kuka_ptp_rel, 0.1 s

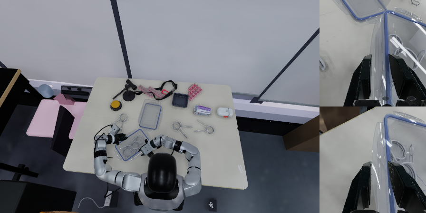R joints -70 -18 68 10 20 8 53, 192 137 77, -36 70 -62, 72 63 30, 23. L joints -24 66 -7 27 -38 29 -74, 291 249 75, 39 -73 -56, -68 -64 36, 24. Camera -98 10 1175, 49 3 -87, 6 -100 1

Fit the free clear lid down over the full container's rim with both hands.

R: PTP_REL {A1 0.05, A2 -0.44, A3 -0.16, A4 -1.39, A5 0.02, A6 0.47, A7 -0.42}
R: GRIP(22.8)
L: PTP_REL {A1 -0.73, A2 0.35, A3 -0.10, A4 0.55, A5 0.22, A6 0.26, A7 -0.61}
L: GRIP(22.8)
